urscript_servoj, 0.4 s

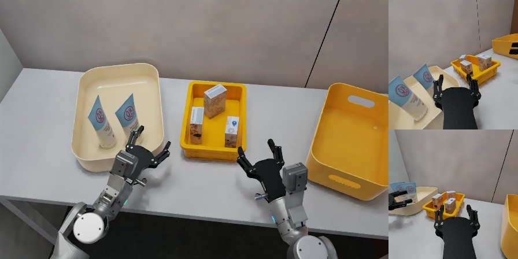R joints -1 17 -12 -100 17 0 3, 560 -145 132, 94 33 9, 33 -94 1, 72. L joints -12 25 25 -93 -13 0 -1, 585 111 125, 91 -42 6, -39 -88 -28, 72. Camera 138 -21 761, 60 4 -80, 5 -100 -1
servoj([-0.0092, 0.2992, -0.2097, -1.7456, 0.2950, 0.0054, 0.0591]) # right
rq_move(0) # right
servoj([-0.2077, 0.4398, 0.4432, -1.6260, -0.2246, 0.0045, -0.0122]) # left
rq_move(0) # left

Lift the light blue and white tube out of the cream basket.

servoj([-0.1853, 0.3636, 0.4034, -1.7617, -0.2775, 0.3299, 0.1553]) # left
rq_move(25) # left
